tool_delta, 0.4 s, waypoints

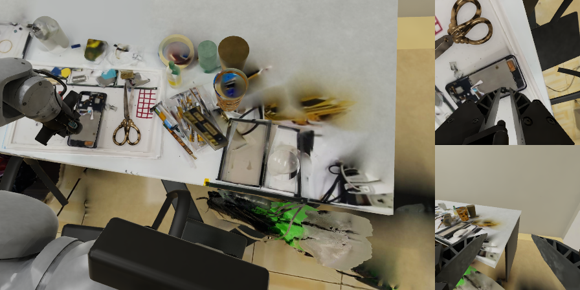R 515 641 -5, -17 27 95, 98 0 17, 78. L -376 827 268, 0 100 1, -50 1 -87, 16. Camera 864, 0 97 26, 100 0 0

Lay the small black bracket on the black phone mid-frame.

L500501509500500500515
